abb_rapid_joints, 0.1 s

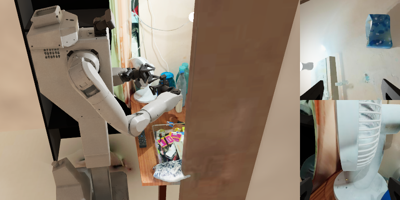R joints -29 0 49 68 -15 1 77, 430 296 193, -52 85 -10, 85 52 -1, 89. L joints -26 21 -13 -140 -91 -10 -1, 395 65 419, 77 -56 30, 41 8 -91, 67. Camera 144 -1528 1330, 11 82 -56, 99 -13 0
T_ROB_R: MoveAbsJ [-28.7,-0.3,48.9,67.7,-15.3,0.6,76.8], vmax, fine, tool0;
T_ROB_R: g_MoveTo 88.9;
T_ROB_L: MoveAbsJ [-25.6,21.3,-13.0,-140.1,-91.1,-9.8,-1.3], vmax, fine, tool0;
T_ROB_L: g_MoveTo 67.4;

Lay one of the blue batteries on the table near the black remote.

T_ROB_R: MoveAbsJ [-30.2,0.2,50.0,65.9,-17.1,2.0,76.7], vmax, fine, tool0;
T_ROB_R: g_MoveTo 90.0;
T_ROB_L: g_MoveTo 66.8;
